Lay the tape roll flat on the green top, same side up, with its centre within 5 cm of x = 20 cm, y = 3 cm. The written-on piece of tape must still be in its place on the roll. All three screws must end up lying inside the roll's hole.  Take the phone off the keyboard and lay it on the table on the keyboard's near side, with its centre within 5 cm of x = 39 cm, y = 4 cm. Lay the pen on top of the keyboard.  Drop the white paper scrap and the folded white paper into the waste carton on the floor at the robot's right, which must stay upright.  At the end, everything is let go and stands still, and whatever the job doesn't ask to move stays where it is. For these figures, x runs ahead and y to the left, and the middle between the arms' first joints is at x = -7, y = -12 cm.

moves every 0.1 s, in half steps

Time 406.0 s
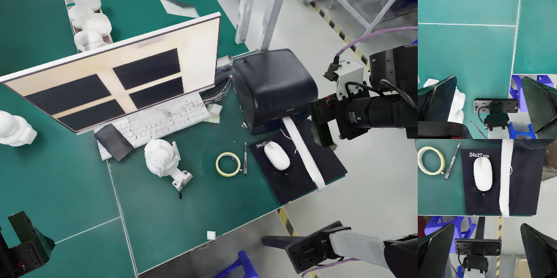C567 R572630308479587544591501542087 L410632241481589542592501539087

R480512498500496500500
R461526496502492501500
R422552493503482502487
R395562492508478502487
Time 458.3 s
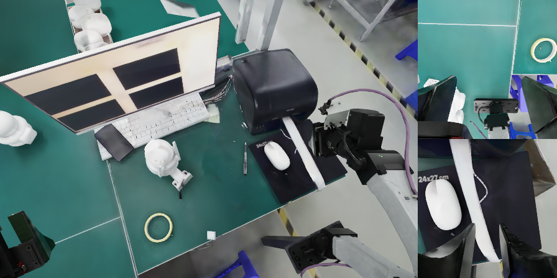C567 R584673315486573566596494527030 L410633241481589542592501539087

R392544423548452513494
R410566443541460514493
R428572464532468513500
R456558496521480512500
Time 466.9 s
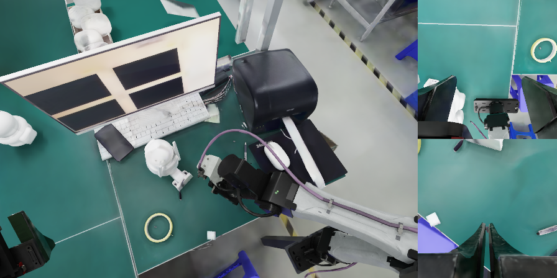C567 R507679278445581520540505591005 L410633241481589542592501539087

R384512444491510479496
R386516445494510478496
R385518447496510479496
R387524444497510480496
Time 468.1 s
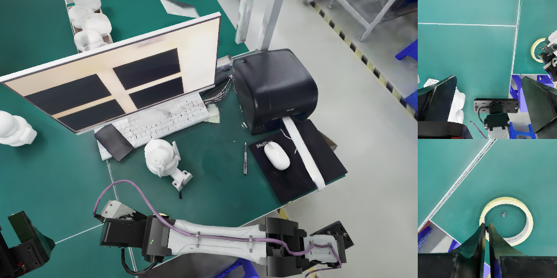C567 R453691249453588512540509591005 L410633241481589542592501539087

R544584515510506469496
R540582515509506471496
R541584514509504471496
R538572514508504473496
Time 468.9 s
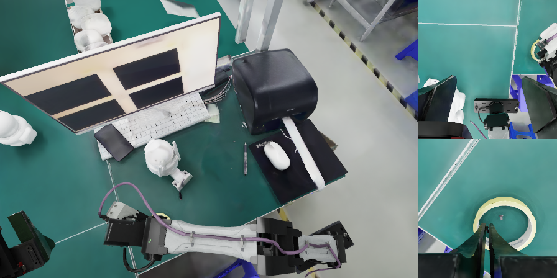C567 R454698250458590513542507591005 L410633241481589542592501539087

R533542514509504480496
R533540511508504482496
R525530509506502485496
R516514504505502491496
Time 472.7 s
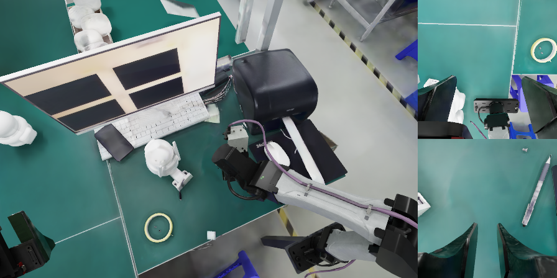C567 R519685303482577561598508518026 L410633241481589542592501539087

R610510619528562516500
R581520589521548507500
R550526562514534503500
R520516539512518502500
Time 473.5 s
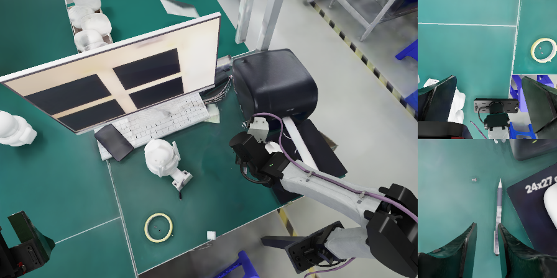C567 R531691315496573568600509497027 L410633241481589542592501539087

R510500515508510502500
R511500513506508501500
R509502508504506500500
R504500505
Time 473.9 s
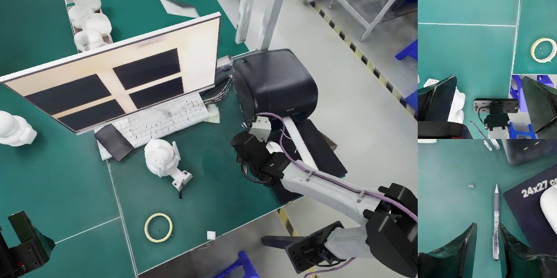C567 R533691317498571570599509494027 L410633241481589542592501539087

hold
hold
hold
hold
R501522494494498494500
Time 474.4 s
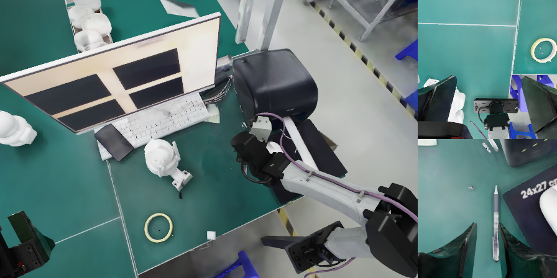C567 R533691317498571571599510493027 L410633241481589542592501539087

R505544491490498490500
R506554490486498488500
R506550490488498489500
R505536491491498492500
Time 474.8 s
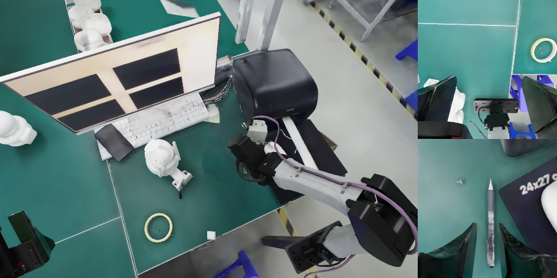C567 R534699316503575566600503493027 L410633241481589542592501539087

R502528492492500493500
R502524492494498494500
R502524492494498494500
R501514494
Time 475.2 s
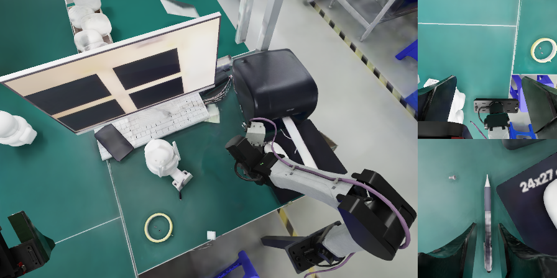C567 R535703315505577564600500493027 L410633241481589542592501539087

R500508496
R500504496
R498504495
R500504496
R500504496
R500504496
R500504496
R500504496
R500502496
R500502496
R502502497
R501502498
R501502498498500499473
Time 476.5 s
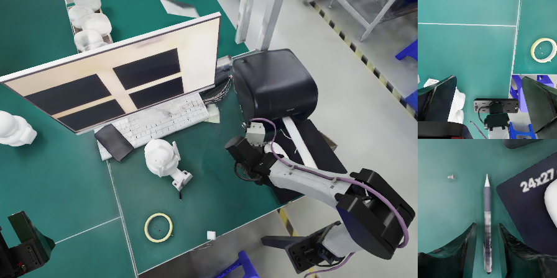C567 R535703315505577564600499493021 L410633241481589542592501539087

R500502496498500499473
R500502496498500499486
R499502497497500501494
R499502497497500501494
R499502497497500501494
R494466503505500507494
R488428509514500517494
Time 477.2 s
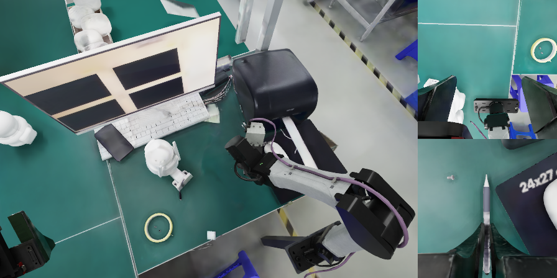C567 R535703315506577564600499493007 L410633241481589542592501539087

R484406512518500521494
R480388516524500527494
R482410515520500522494
R487442511514500517494
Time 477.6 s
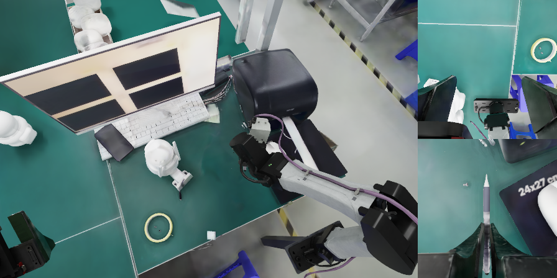C567 R534693316500572569600507493007 L410633241481589542592501539087

R491464509508500511494
R490468506509500509494
R490468506509500509494
R492468507509500509494
R492470507507500508494
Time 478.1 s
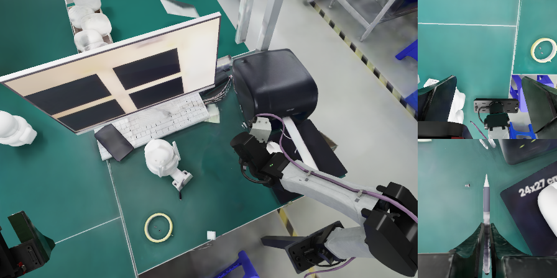C567 R534692316499571570599508493007 L410633241481589542592501539087

R492476507505500507494
R494486506504500505494
R495494504
R495494504
R495494504
R495494504
R495496504
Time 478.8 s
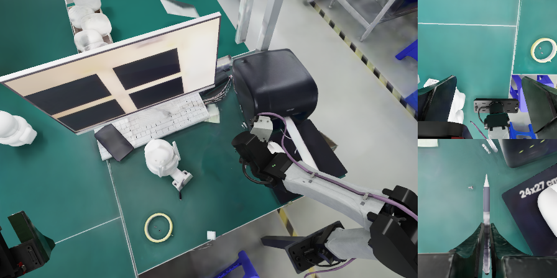C567 R533690317498570571599510493007 L410633241481589542592501539087

R495496504
R496496503
R497498501
hold
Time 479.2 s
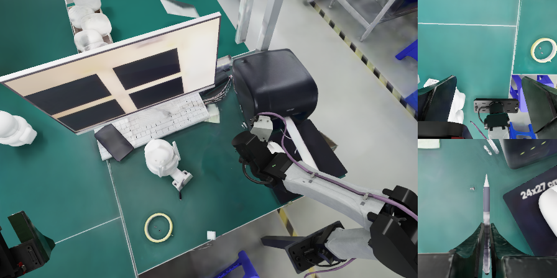C567 R533689317497570572599511493007 L410633241481589542592501539087

hold
R493496505504490497494
R485494510508480493494
R471488518517460486494
R460488523524444481494
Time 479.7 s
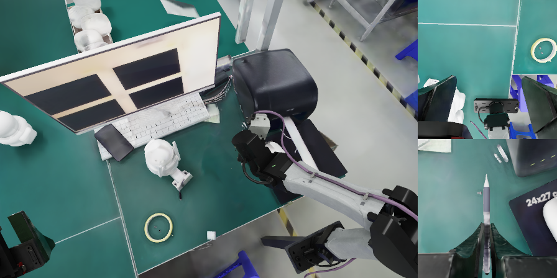C567 R530687319491566575599510503007 L410633241481589542592501539087

R450488527531432478494
R442488530534424480494
R434484536537418484494
R427486540537416487494
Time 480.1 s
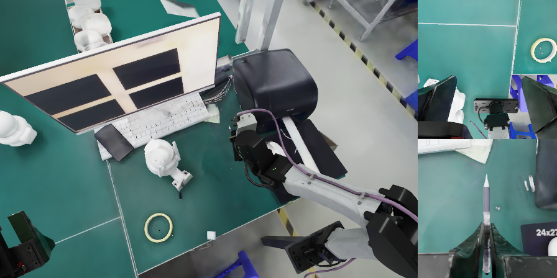C567 R522684323468555577593501538007 L410633241481589542592501539087

R424492545534414489494
R420504545531412490494
R411508544526408490494
R400494547527406492494
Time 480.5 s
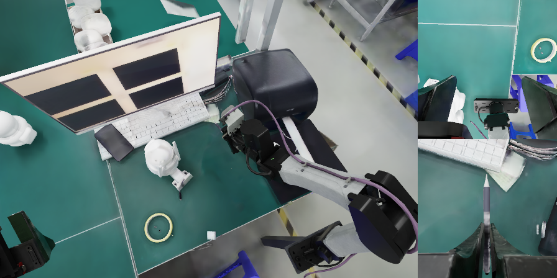C567 R513684330443549566572491569007 L410633241481589542592501539087

R392484550527406492494
R392490545525404489494
R396508538522406480494
R406532530518410471494
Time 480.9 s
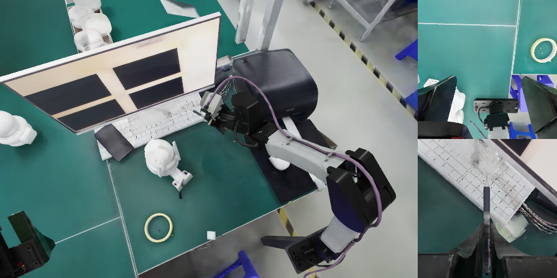C567 R496676342421542544537476590007 L410633241481589542592501539087

R420554520519420462494
R432566515518428455494
R441580511521438445494
R443586512524446440494
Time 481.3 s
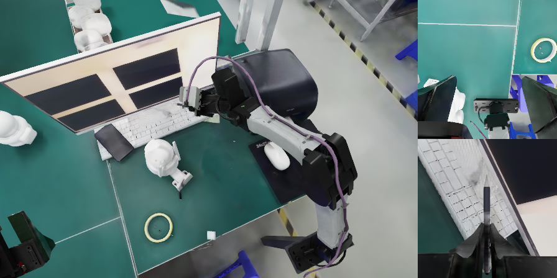C567 R483674352418549528505457590007 L410633241481589542592501539087

R459614500515456444494
R479640493505468450494
R507652492492480457494
R519644499487490465494
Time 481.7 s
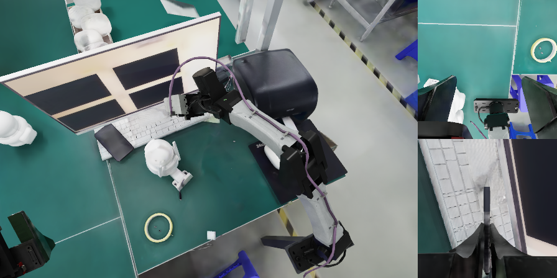C567 R477684353423561519483451586007 L410633241481589542592501539087

R519618499487494474494
R514596496488496480494
R510574494490498485494
R509564496492498486494
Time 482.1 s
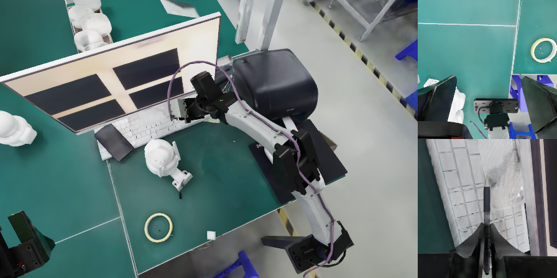C567 R477691354426565517479454587007 L410633241481589542592501539087

R510560494491498488494
R510560494492498489494
R511564492491498488494
R511564492491498488494
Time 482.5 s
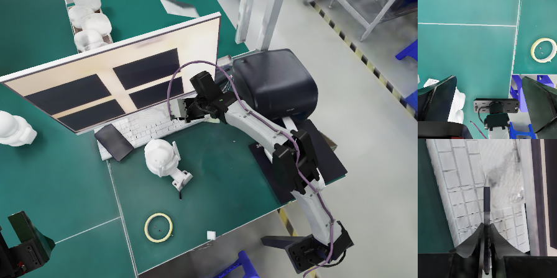C567 R477692354427566516478455587007 L410633241481589542592501539087

R511558492492498489494
R510538494495500493494
R505510498
R503504499
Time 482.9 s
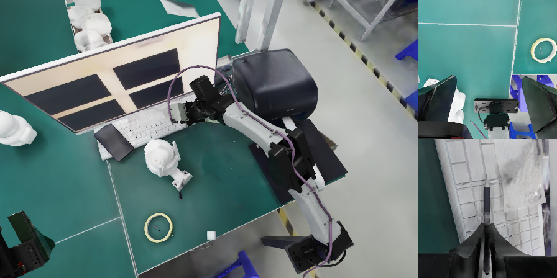C567 R478698353429569514476458588007 L410633241481589542592501539087

R503504499
R503504499
R503504499
R503504499
R503504499
R501504498
R501504498
R501504498
R501504498
R502504497498500499514
R502504497498500499512
R502504497498500499510
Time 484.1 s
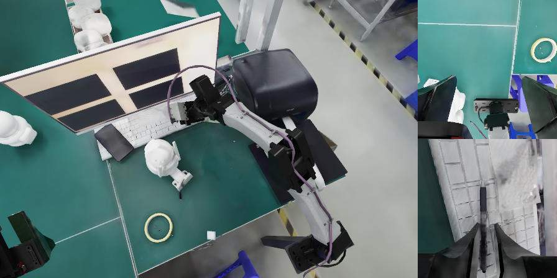C567 R478697354429568516477456587018 L410633241481589542592501539087

R506508490495500497500
R508508491495500497500
R508508491495500497500
R508472491498500499500
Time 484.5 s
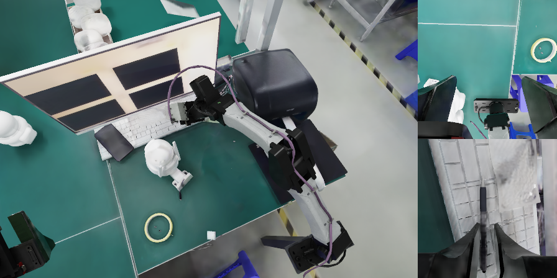C567 R478697354428568516477456587018 L410633241481589542592501539087

R509434489502500501500
R510384487504498505500
R508336491510500510500
R508292498519500515500
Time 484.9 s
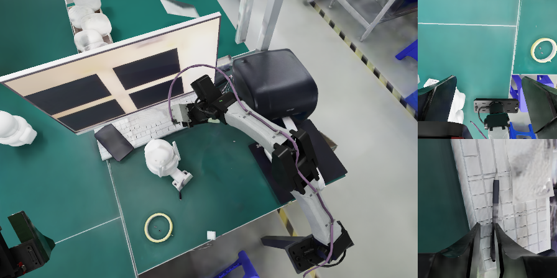C567 R482695349433573511475463589018 L410633241481589542592501539087

R509254505527502522500
R545302493519510511500
R586372477507518495500
R618452465494524478500
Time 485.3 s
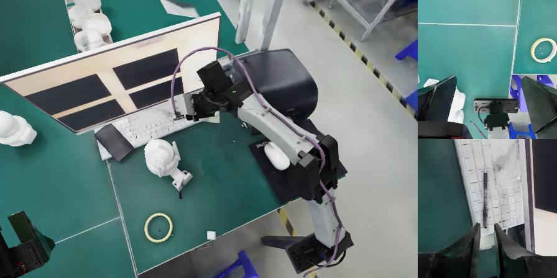C567 R489675344434574515477462589018 L410633241481589542592501539087

R630506465484530471500
R628530468482532467500
R625530469482534467500
R610524475483532470500
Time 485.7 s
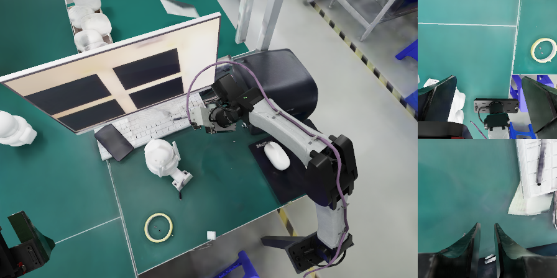C567 R511689335456589507483484597018 L410633241481589542592501539087

R601524479484532471500
R568518492488524480500
R541518500493518487500
R516498513500510496500
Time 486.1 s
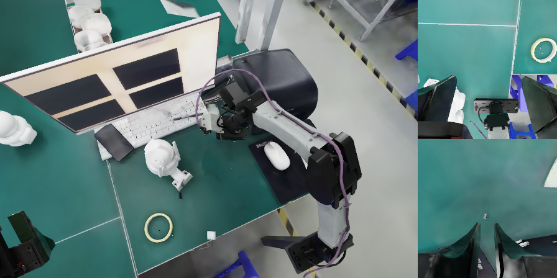C567 R522696330469595502491495599018 L410633241481589542592501539087

R503494515504508500500
R499490518505506503500
R496490519505506503500
R494488522507504504500
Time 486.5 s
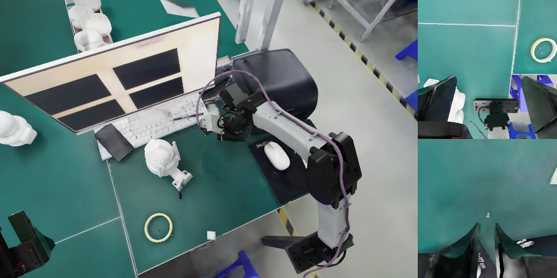C567 R523696330470595501492496600018 L410633241481589542592501539087

R494486522507504504500
R493486521507504504500
R493486521506502506500
R490488517506502506500
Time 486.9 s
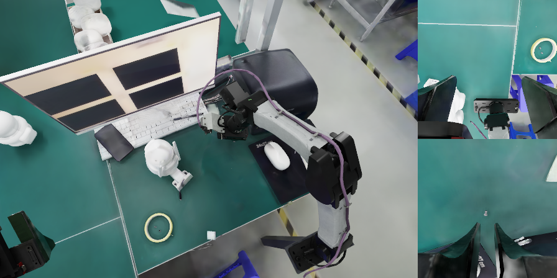C567 R523696331470595503494495600018 L410633241481589542592501539087

R493492512
R494496506
R494496506
R494496506
R495498504
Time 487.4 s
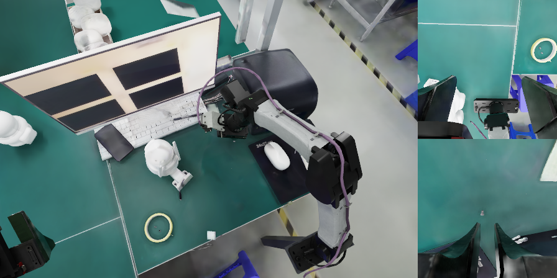C567 R523695332469595504494494600018 L410633241481589542592501539087

R496500503
hold
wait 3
R505518496496498495500
R510534494492498493500
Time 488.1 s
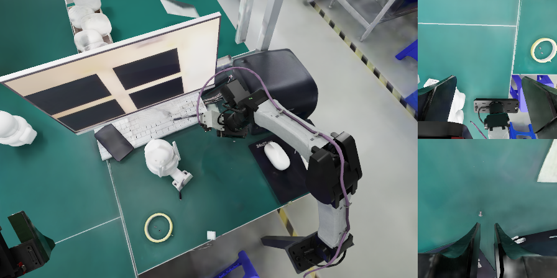C567 R523695332469595504494494600018 L410633241481589542592501539087

R511544492491498492500
R512546491491498492500
R511538492492498493500
R511532492494498494500
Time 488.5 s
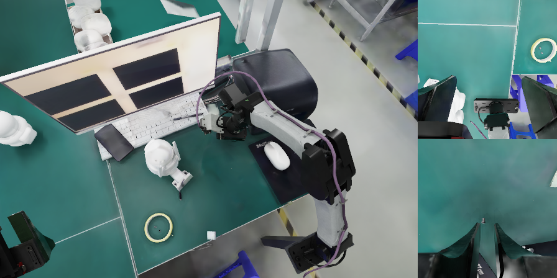C567 R523701332471596501494498600018 L410633241481589542592501539087

R511532492494500494500
R512534491492498493500
R512528491494498494500
R512522491494498494500
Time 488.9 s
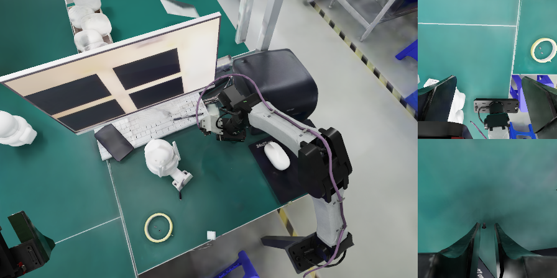C567 R523703331472596499494499600018 L410633241481589542592501539087

R511514492
R511512492
R511512492
R511512492
R511512492
R510512494
R508510493
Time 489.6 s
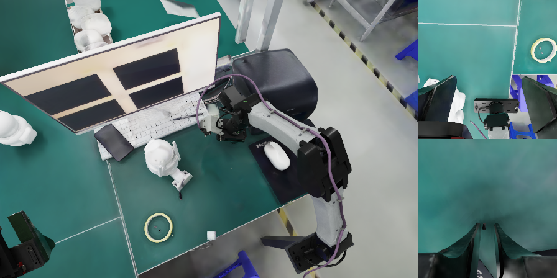C567 R524704331473596499494500600018 L410633241481589542592501539087

R506506494
R504506493
R504506493
R504506493
R504506493
R504506493
R504506493
R504506493
R504506493
R504506493
R504504493
R504502493
R504502493498500499482
R504502493498500499482
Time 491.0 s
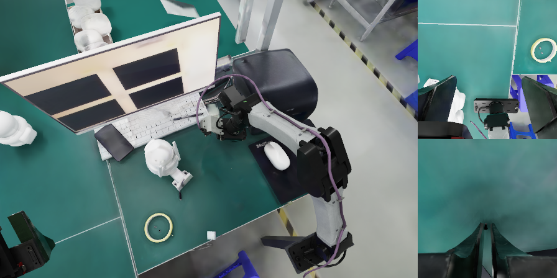C567 R524704332473596500493499600006 L410633241481589542592501539087

R505502491496502500492
R504502489
R504502489
R504502489
R501466494503502504497
R496430500511500509497
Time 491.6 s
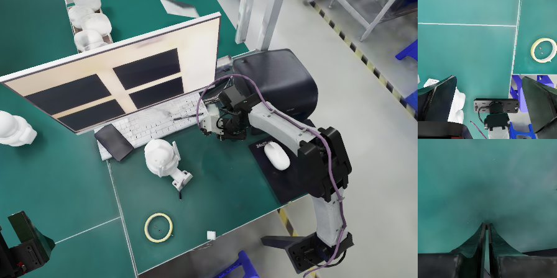C567 R524704332473596500493499600004 L410633241481589542592501539087

R494408503516502513497
R488388514521502516497
R482394520521502516497
R482414520517502514497
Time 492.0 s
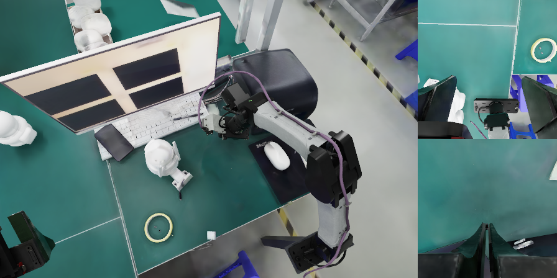C567 R525698331471596503493495600004 L410633241481589542592501539087

R486436517514502512497
R486444517512502511497
R484444516512502511497
R484444516512502511497
R484446516512502511497
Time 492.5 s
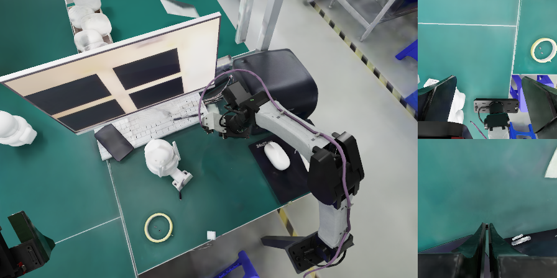C567 R524695332470595505494493600004 L410633241481589542592501539087

R485454515511500509497
R490472510506500506497
R494492503
R498506499
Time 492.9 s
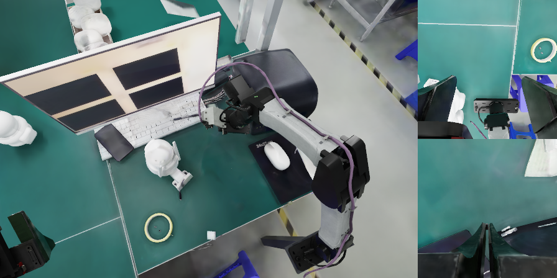C567 R523689334466594509494488599004 L410633241481589542592501539087

R499508497
R499508497
R498508499
R498508499
R498508499
R498508499
R498508499
R498510499
R488502480498500503497
R477494460497500505497
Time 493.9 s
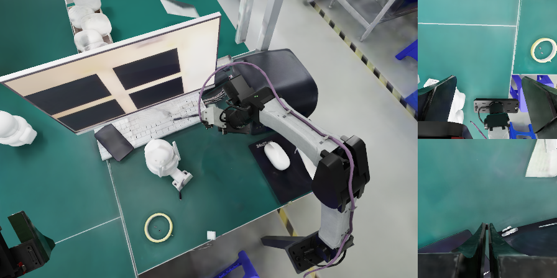C567 R523689333466594508495490599004 L410633241481589542592501539087

R454482419496498511497
R430462388497498517497
R402440372501496523497
R388428376505500528497
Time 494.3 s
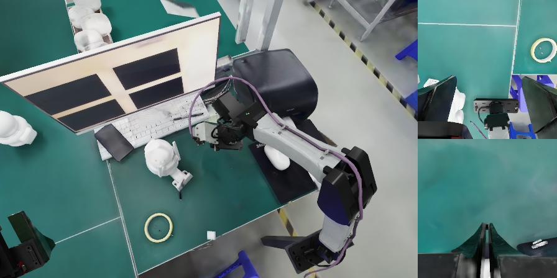C567 R514687315463593502492494600004 L410633241481589542592501539087

R387440382503502527497
R391456384499506522497
R387466386498506520497
R383468389499506518497
